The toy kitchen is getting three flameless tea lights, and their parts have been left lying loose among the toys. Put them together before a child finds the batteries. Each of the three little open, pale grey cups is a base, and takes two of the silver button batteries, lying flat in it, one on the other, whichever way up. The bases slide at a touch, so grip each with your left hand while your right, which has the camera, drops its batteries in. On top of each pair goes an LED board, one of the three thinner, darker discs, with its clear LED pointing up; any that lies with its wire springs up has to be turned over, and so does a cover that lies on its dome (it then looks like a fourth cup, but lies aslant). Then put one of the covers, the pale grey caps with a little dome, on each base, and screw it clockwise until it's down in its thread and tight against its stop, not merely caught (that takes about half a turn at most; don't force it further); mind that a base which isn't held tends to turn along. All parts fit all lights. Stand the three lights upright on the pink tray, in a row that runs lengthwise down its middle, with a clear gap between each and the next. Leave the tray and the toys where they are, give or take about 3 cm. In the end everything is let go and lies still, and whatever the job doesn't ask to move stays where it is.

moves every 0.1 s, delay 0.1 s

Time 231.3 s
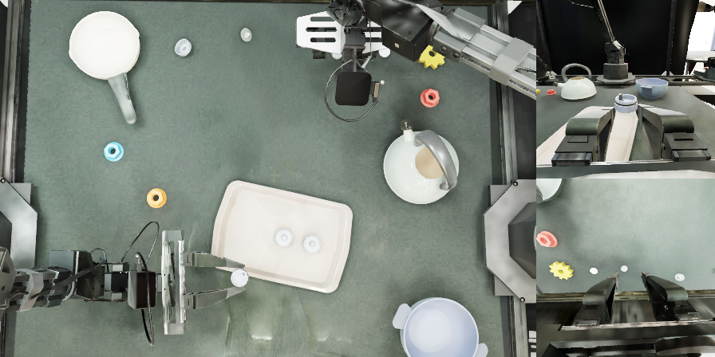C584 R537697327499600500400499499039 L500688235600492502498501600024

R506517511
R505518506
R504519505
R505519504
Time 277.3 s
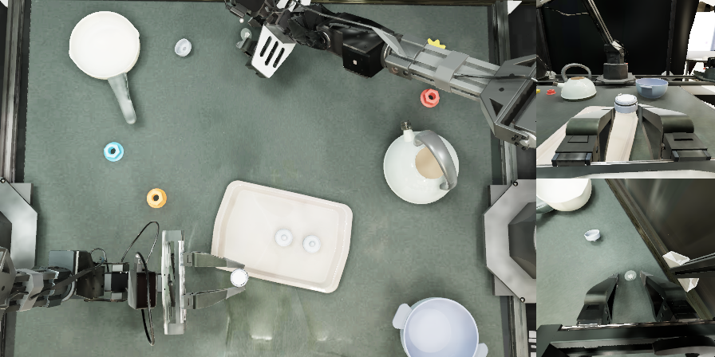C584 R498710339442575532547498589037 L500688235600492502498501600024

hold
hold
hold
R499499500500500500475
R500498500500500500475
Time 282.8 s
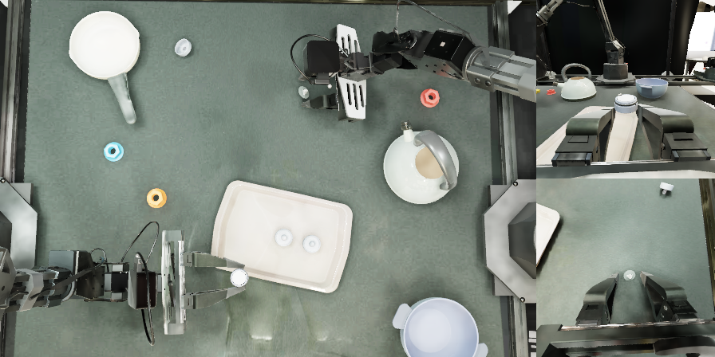C584 R523710313434575496492498600038 L500688235600492502498501600024

R501470501502497491500
R499479503504495485500
R498488502505493481500
R496491499506491479500
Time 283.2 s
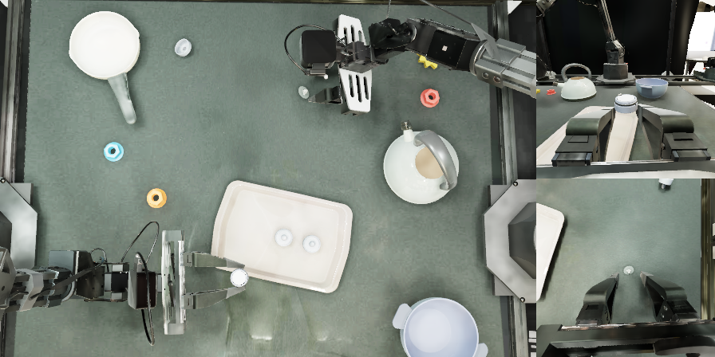C584 R526704313446584495492501600038 L500688235600492502498501600024

R496493500506492479500
R497496500505492478500
R497495502505493479500
R497495502505493479500
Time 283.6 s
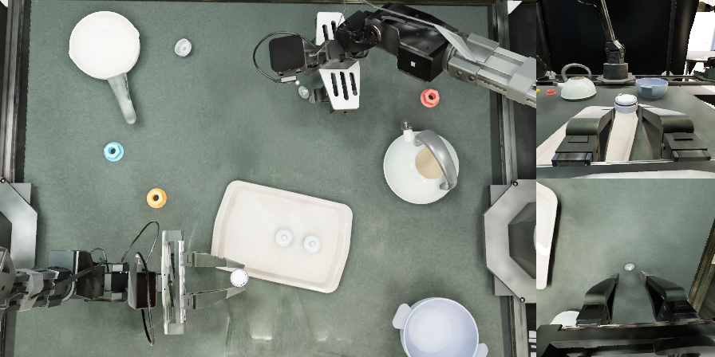C584 R526702313471595495485501599038 L500688235600492502498501600024

R497495501505494479500
R496495501506494479500
R496495500506494479500
R495494501506494479500
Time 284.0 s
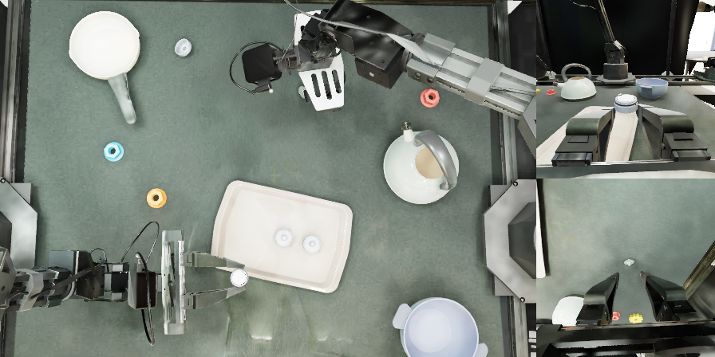C584 R527701313497600499479501598038 L500688235600492502498501600024

R496494501506494479500
R497494501507494479500
R496494500507494480500
R496494500507494480500
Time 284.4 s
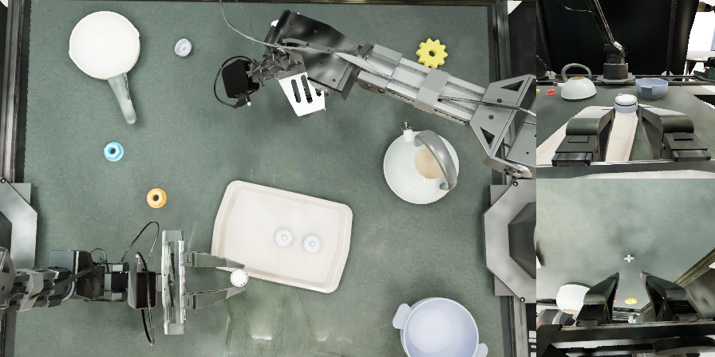C584 R527701313524597505473501596038 L500688235600492502498501600024

R497494500508495480500
R497494501508495480500
R496498500506496487500
R496502500504497494500
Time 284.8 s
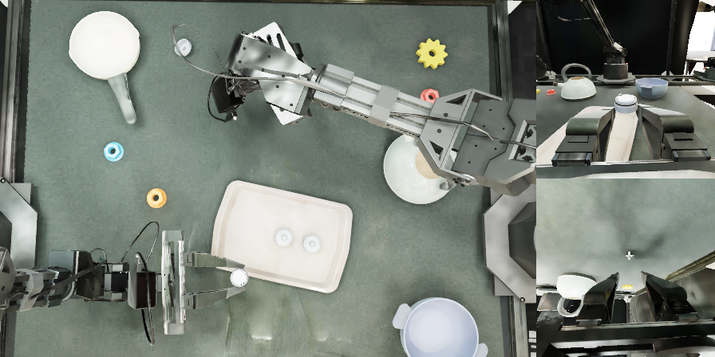C584 R527700313546587514469502595038 L500688235600492502498501600024

R496503501502498498500
R496504501
R495504501
R495504500502499500500
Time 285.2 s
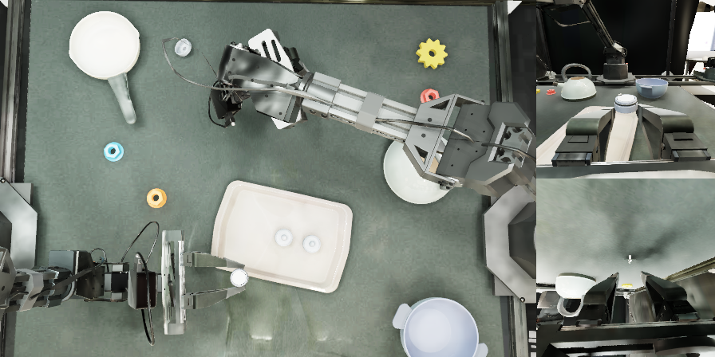C584 R527703313551585515468502595038 L500688235600492502498501600024

R495502500
R495500500
R495497500
R495496499
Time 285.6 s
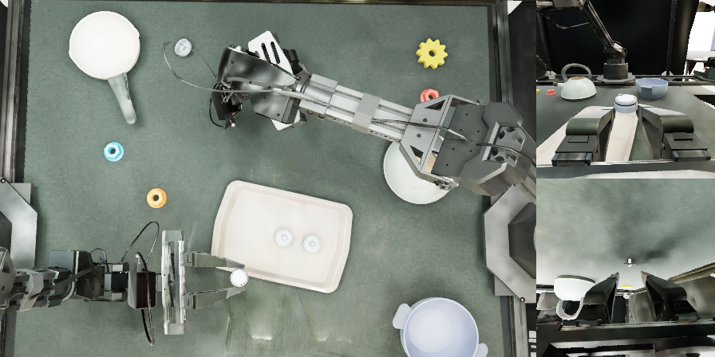C584 R527705314551584516468502595038 L500688235600492502498501600024

R495495499
R495495499
R495496499
R495495500
R497497500
R499498501
